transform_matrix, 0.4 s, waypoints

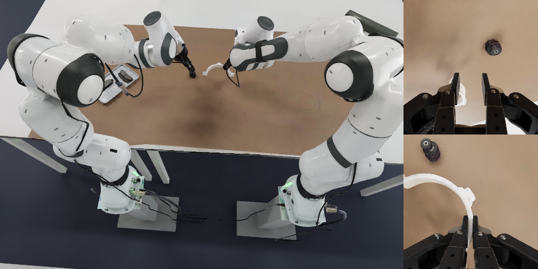R 544 -44 94, 22 34 -92, 83 -55 0, 7. L 496 126 129, 23 -34 -91, 82 57 0, 32. Camera -285 29 969, 45 2 -89, 6 -100 1
right matrix: 0.507 0.834 0.219 0.544 0.763 -0.552 0.337 -0.044 0.401 -0.004 -0.916 0.094; gripper: 0.007
left matrix: -0.517 0.825 0.229 0.496 0.752 0.566 -0.337 0.126 -0.408 -0.002 -0.913 0.129; gripper: 0.032

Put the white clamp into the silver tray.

right matrix: 0.475 0.859 0.192 0.540 0.797 -0.513 0.320 0.000 0.373 0.001 -0.928 0.091; gripper: 0.000
left matrix: -0.519 0.823 0.231 0.526 0.754 0.568 -0.331 0.083 -0.403 0.002 -0.915 0.121
